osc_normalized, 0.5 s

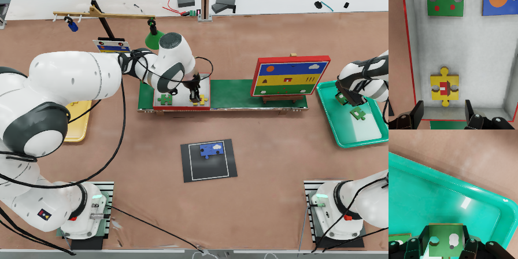R 440 -631 52, 3 1 -100, 87 48 3, 51. L 436 37 141, 0 -21 -98, 100 1 0, 62. Camera -39 29 1042, 32 3 -95, -1 -100 -3

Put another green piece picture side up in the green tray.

[0.002, 0.004, -0.091, 0.000, 0.003, 0.000, 0.76, 0.000, 0.000, -0.001, -0.002, 0.000, -0.001, -0.38]
